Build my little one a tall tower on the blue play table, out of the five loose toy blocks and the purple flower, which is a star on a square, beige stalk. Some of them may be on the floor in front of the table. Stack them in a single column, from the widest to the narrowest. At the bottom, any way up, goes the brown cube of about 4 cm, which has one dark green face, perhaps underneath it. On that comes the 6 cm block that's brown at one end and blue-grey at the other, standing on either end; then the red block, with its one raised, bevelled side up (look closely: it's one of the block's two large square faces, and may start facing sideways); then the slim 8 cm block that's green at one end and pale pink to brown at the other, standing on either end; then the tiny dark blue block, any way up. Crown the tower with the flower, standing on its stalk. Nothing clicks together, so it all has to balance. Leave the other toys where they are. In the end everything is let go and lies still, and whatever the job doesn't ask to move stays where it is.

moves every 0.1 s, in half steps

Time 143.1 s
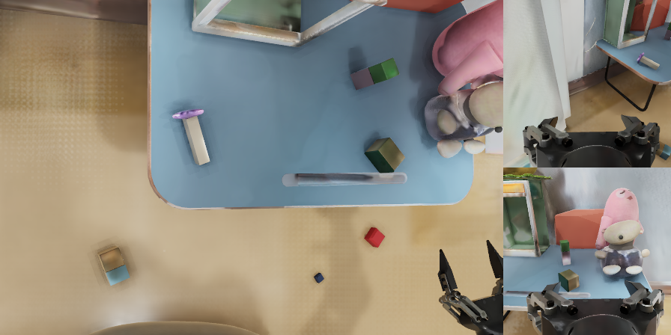C566 R656650230491529595600499509097e616629083 L458646232543557569584501446097e468622102

L503504482490492501491
L505506465480484502491
L515510455474480504485e494452443
L521516455472478505490e387302391
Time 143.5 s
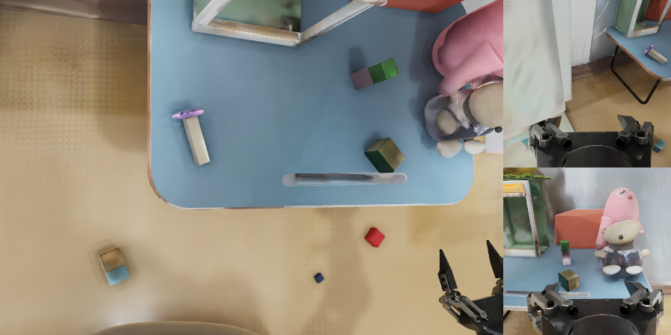C566 R656650230491529595600499509097e616629083 L459647226535566566591495458084e465614096

L536530455470480505485
L543554444460476506489e333210463
L561572443457474503485e358262522
L570580444457476503490e380326564
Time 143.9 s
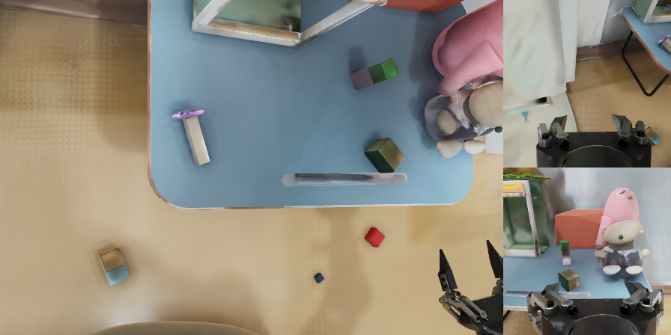C566 R656650230491529595600499509097e616629083 L464654222523578558596492474068e442577089

L561566453467484502493e418398564
L557556467473488502500e440460568
L551554482478486503500
L557552488480488502500
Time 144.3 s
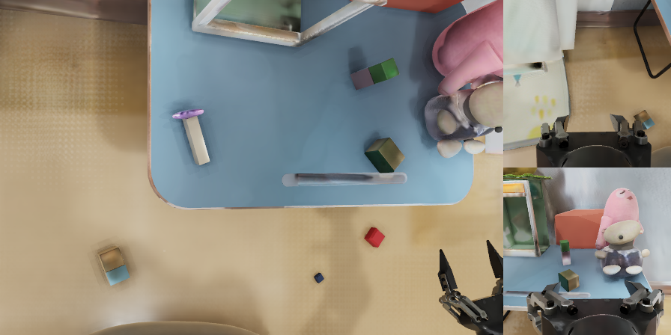C566 R656650230491529595600499509097e616629083 L473666216514588545599490488064e429568104

L559552494483488499500e451516597
L556552499485490500500e446502620
L553556496482490502500
L534538495488494502500
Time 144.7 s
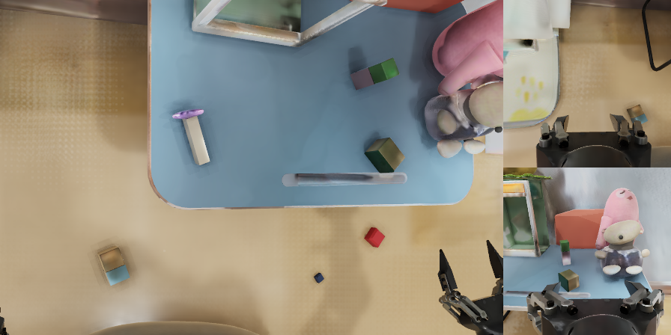C566 R656650230491529595600499509097e616629083 L484676215511593535599489497064e420570126

L532538500490494501500e473478624
L540548502488490502500e474448693
L541556504485492505500
L520540496489496506500
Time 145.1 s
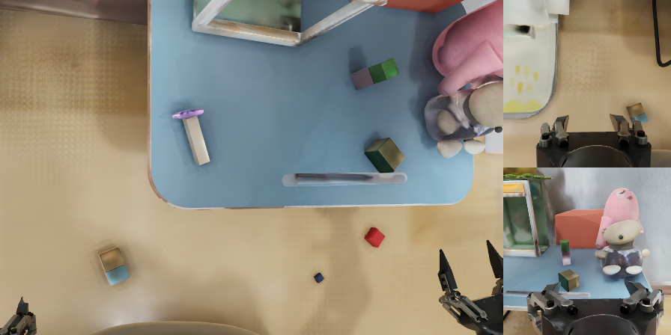C566 R656650230491529595600499509097e616629083 L490685216507596529600492504064e418572148

L546546500489492497500e533632479
L552548506487490500500
L554556504485488500500
L537536505491492499500
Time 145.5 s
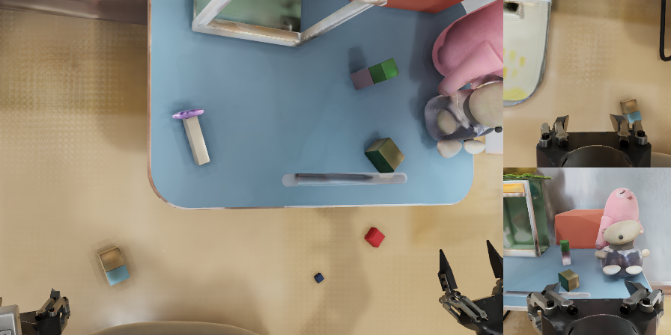C566 R656650230491529595600499509097e616629083 L500694216505598521599492511064e426598146

L535538505492492501500e533558525
L542546506488490502500e543566535
L553556502485490500500
L533538504492494501500
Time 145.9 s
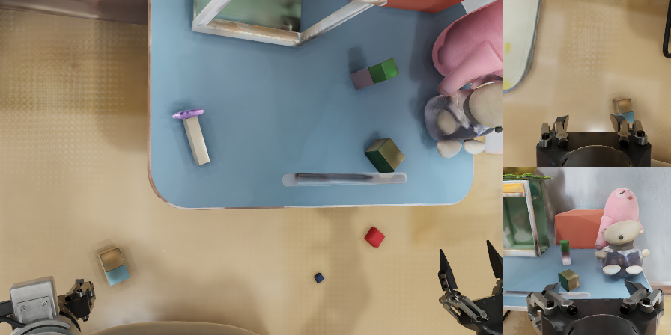C566 R656650230491529595600499509097e616629083 L508703217504599514598494518064e435611151

L535538504492494501500
L541544504490492503500e543542543
L556554503488490502500e551544553
L532536502490494503500
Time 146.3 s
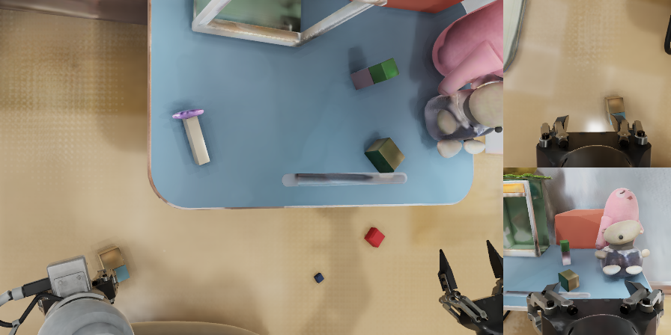C566 R656650230491529595600499509097e616629083 L517711217502600508597496523064e444619157

L537536503490494501500
L542538506490492501500
L547540504492492501500e541526537
L534534502494494502500e529512537
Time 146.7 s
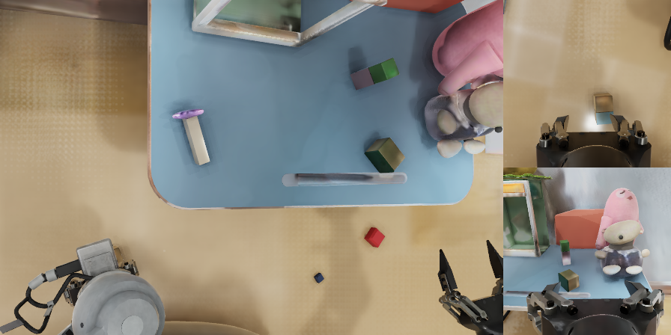C566 R656650230491529595600499509097e616629083 L525718218501600502596498528064e452625163

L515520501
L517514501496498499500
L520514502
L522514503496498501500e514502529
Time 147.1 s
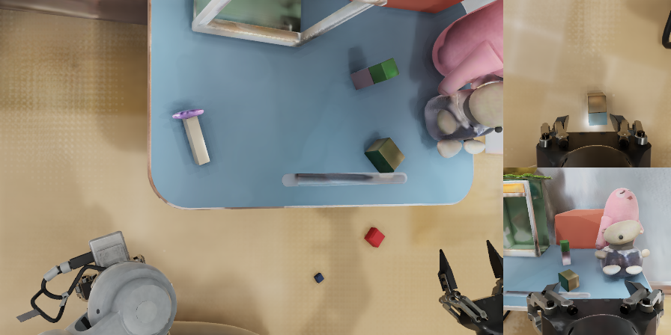C566 R656650230491529595600499509097e616629083 L529721218501600499596499529064e455627166

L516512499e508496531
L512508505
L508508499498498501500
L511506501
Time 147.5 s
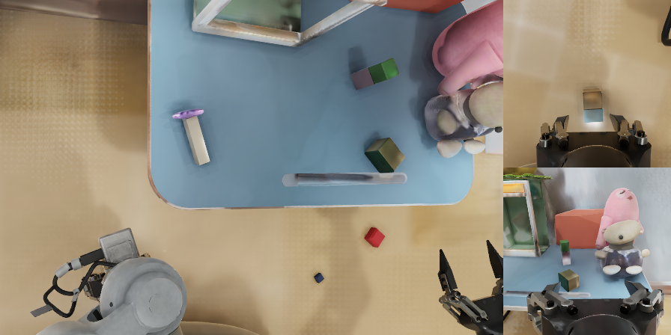C566 R656650230491529595600499509097e616629083 L531723218501600498595500530064e457627170

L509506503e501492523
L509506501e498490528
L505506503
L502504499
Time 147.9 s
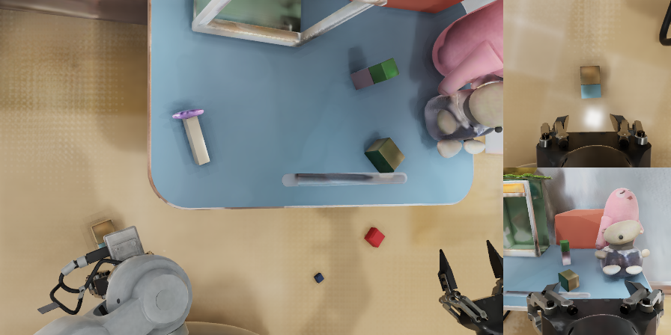C566 R656650230491529595600499509097e616629083 L533724219501600498595500530064e457626173

hold
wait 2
L495510529498496501500
L487518557
L483514552500496500500
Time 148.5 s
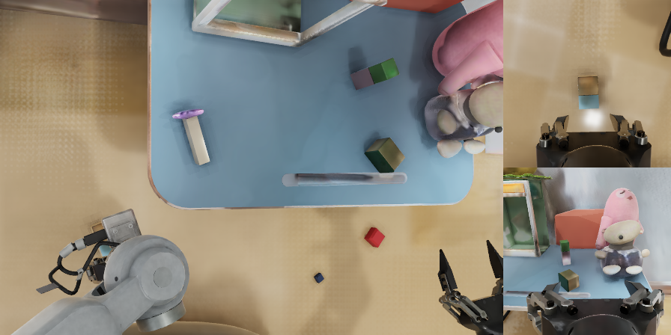C566 R656650230491529595600499509097e616629083 L532726225501600497595500532064e459626176

L483526539
L488540535500496500500e512496524
L488546527e513498521
L492546507
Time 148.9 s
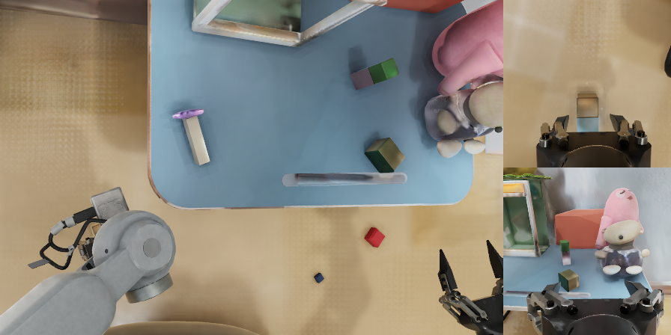C566 R656650230491529595600499509097e616629083 L530733231501600498594500534064e461626179

L498540494
L498532494
L496526495498502501485
L498524494498502501485
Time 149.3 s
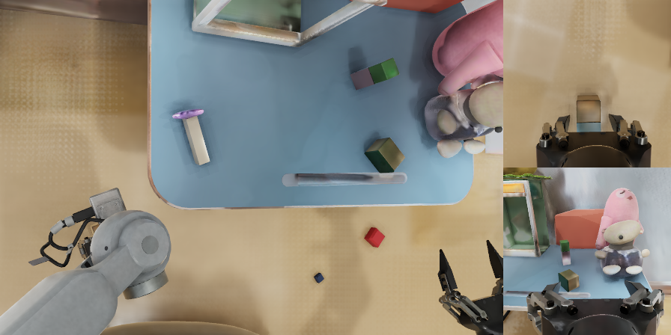C566 R656650230491529595600499509097e616629083 L530739231501600497594500534056e464627180

L499514496500500500463
L499504498500500500471
L497502499500500500481
L497502499500500500488
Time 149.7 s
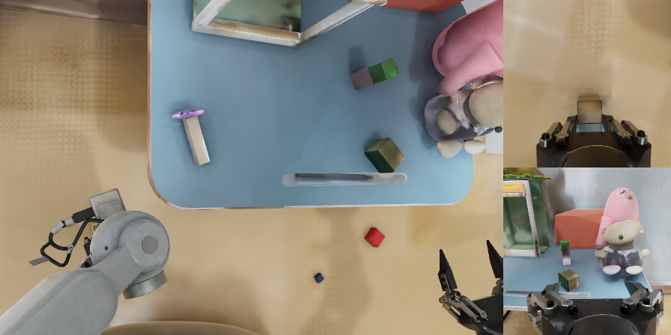C566 R656650230491529595600499509097e616629083 L530740231501600498594500533036e464628179

L497500499500500500488
L497500499500500500488
L497478497
L499456498
L526432496510506497490
L547420489517512493490
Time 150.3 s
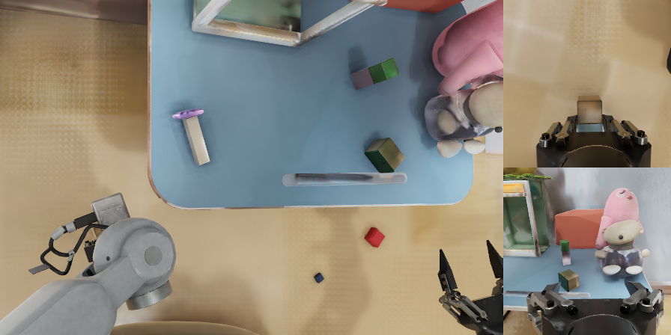C566 R656650230491529595600499509097e616629083 L531731230501600501595498532036e460626178

L571416471524518488490
L578418467528520489490
L588422459529522486490
L585424464530524488490
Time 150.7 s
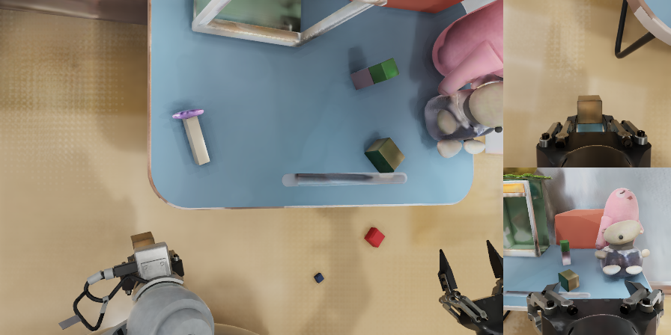C566 R656650230491529595600499509097e616629083 L545715225509597521598487517036e456625174

L579428466530522488490
L582430467529522486490
L581432470527522487490
L581434476528522489490
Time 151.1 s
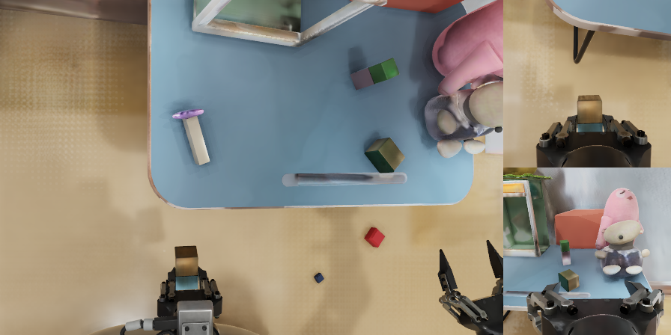C566 R656650230491529595600499509097e616629083 L560701221520590540598479498036e456626171

L583434484530522488490e517518482
L581436485527522487490e517518480
L577440490527522487490
L578440500530522488490
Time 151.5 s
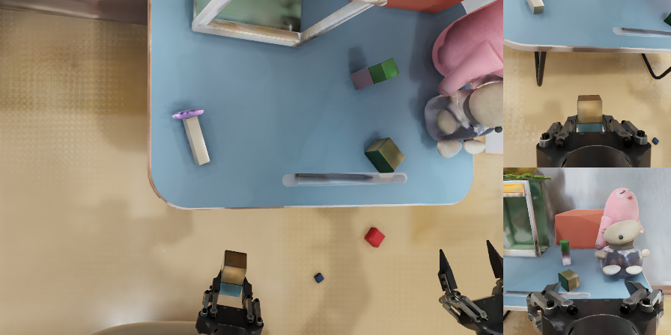C566 R656650230491529595600499509097e616629083 L576689220534577554594474478036e459629169

L578444507528522489490
L578442513528520489490
L575446524530520490490e523512507
L576450528530522490490e523510507
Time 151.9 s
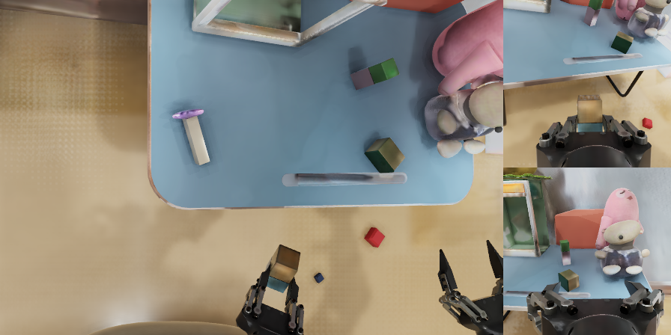C566 R656650230491529595600499509097e616629083 L592676224549561563587474458036e464630172

L563462534527518491490
L556466537523516493490
L548472533519512494490
L546474538519512494490
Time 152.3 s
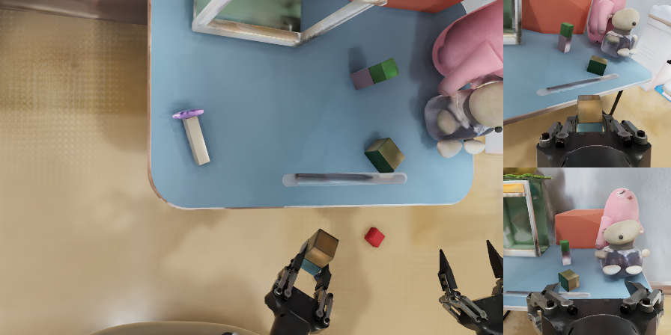C566 R656650230491529595600499509097e616629083 L603669230559548566580477445036e467631176

L549474543521514493490
L545476549521514493490e517500520
L546478551519512494490e520502517
L543480556519512494490
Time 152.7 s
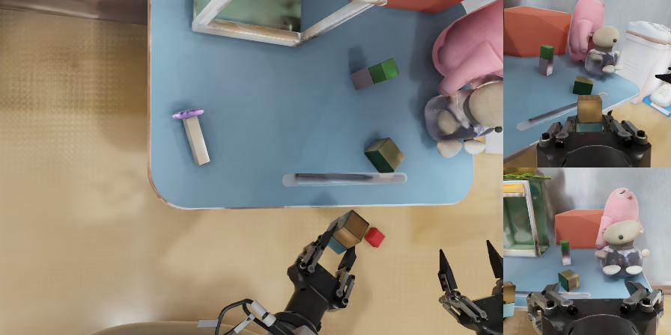C566 R656650230491529595600499509097e616629083 L613664238568535565573482434036e471630181

L545476561521512493490
L525488540514506498490
L529488537512506498490
L541480542517512495490
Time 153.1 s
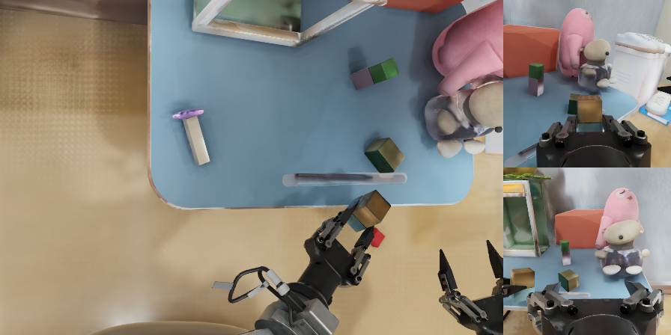C566 R656650230491529595600499509097e616629083 L621660247573526563567487427036e474629186

L544474559521512493490
L525490540511508496490e520500510
L529490537511508496490e524504509
L538486547517510495490
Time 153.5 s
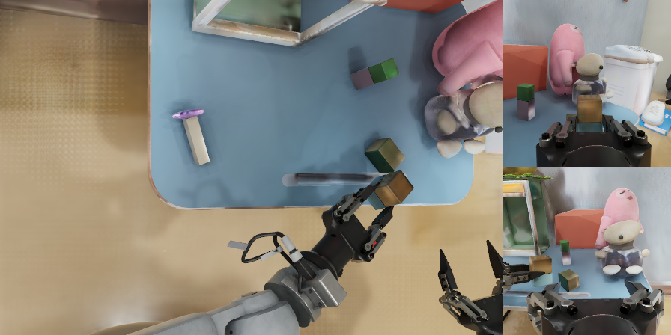C566 R656650230491529595600499509097e616629083 L628656254579516559561493421036e479629190

L542482558519510494490
L524490543512506498490
L522498535510506499490
L527496531511508496490
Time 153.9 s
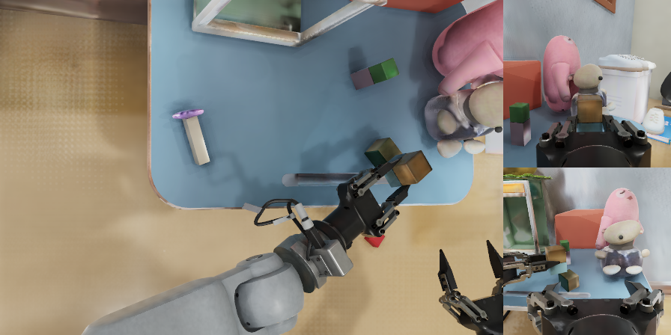C566 R656650230491529595600499509097e616629083 L634654262583508556556499417036e485627195

L523500533511506496490
L517504526508504498490
L514504519506502498490
L510504512
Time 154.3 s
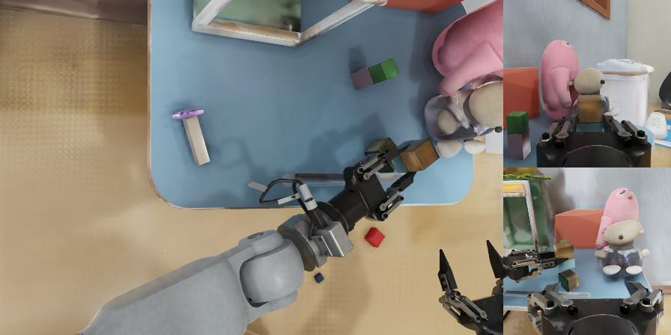C566 R656650230491529595600499509097e616629083 L637655266584504554554502416036e489627197

L506510504
L505512503
L505510503502502499490
L505510503
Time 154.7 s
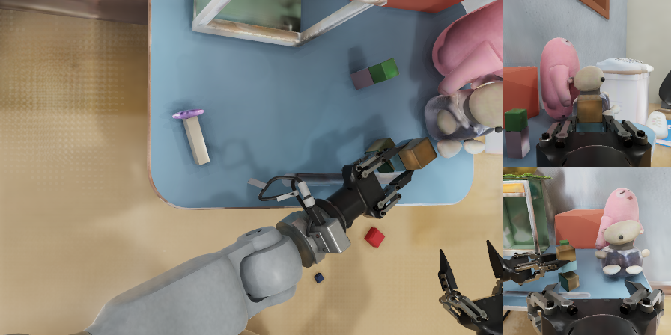C566 R656650230491529595600499509097e616629083 L638657267584503554554503416036e491627197

L503510503
L505508503
L504504501
hold
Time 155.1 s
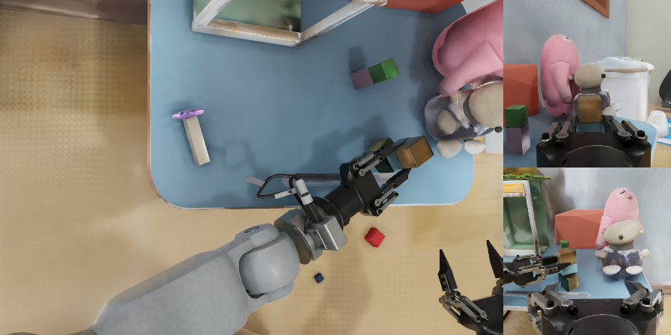C566 R656650230491529595600499509097e616629083 L638659268584503554554503416036e492627197

hold
L503496497
L503496497
L502498499
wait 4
L500502500
L500506500
L501510502
L499512503
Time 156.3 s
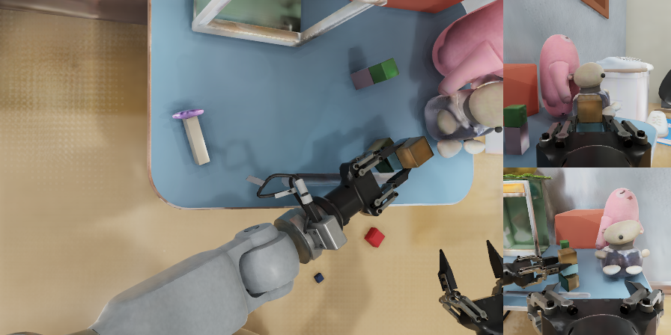C566 R656650230491529595600499509097e616629083 L638659268585503553553503415036e493627197

L498512501
L498512501
L497512499
L497512499
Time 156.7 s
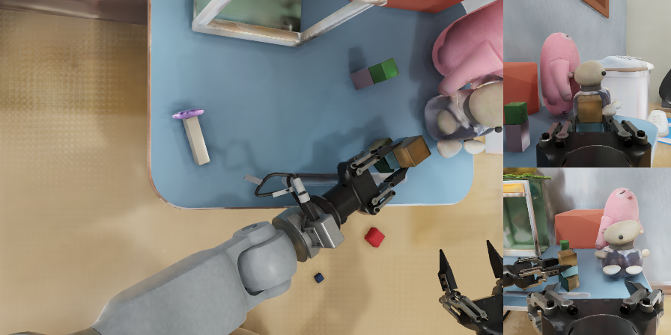C566 R656650230491529595600499509097e616629083 L638660268585502553553503415036e493627197

L499510498
L499510498e501494508
L499508498e501494508
L499504503
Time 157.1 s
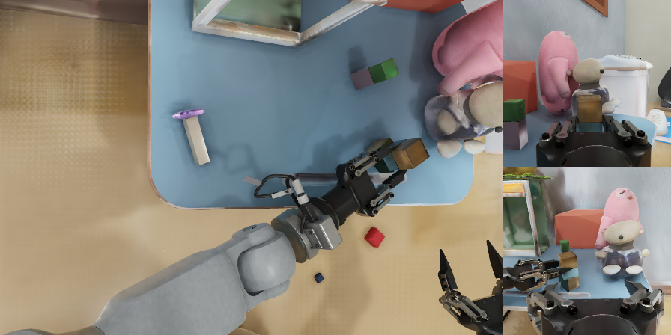C566 R656650230491529595600499509097e616629083 L639661267585502553553503415036e493627198

L497502503
L497504503
L497504503
L497502503
L498502501
hold
L498502501500500500527
L498502501500502500527
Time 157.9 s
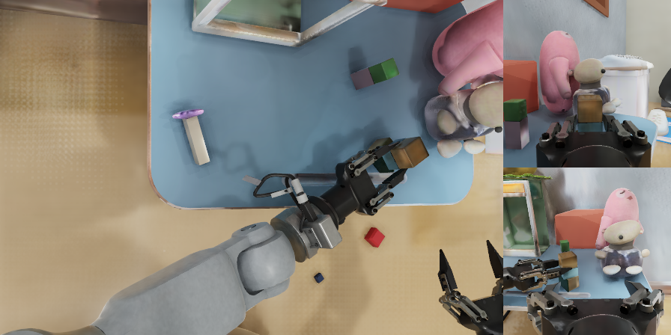C566 R656650230491529595600499509097e616629083 L638662268585503553553503415047e493627198

L500502500500502500522
L500498500500500500507
hold
L503498497
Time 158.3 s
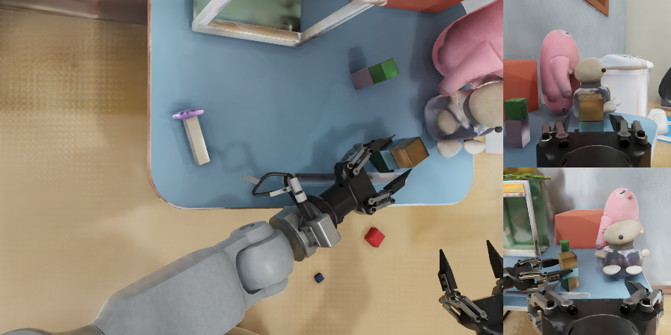C566 R656650230491529595600499509097e616629083 L638662268585503553553503415061e493627198

hold
R506530494496508501491 L484498488
R513558489492516502491 L465494477
R507558489493514504493e505484477 L468498479
